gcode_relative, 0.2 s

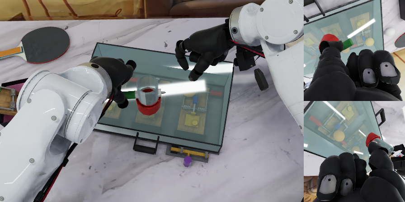R 522 -68 170, -50 35 -79, -86 -22 45, 37, tips -60 -107 191, -49 -154 203, -50 -116 104, -25 -109 113, -14 -107 107. L 480 93 156, 4 -24 -97, 99 14 0, 29, tips -21 118 209, -9 145 208, -23 116 122, -2 109 119, 11 106 111. Camera 158 -5 698, 47 4 -88, 2 -100 -4

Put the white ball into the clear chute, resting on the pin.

T1 G91 G1 X-0.2 Y0.4 Z-0.4 A0.1 B0.0 C0.0 S39.8
T1 M100 (index) -0.6 -0.9 0.4
T2 G91 G1 X-2.5 Y13.3 Z22.6 A0.0 B0.3 C-0.1 S32.3
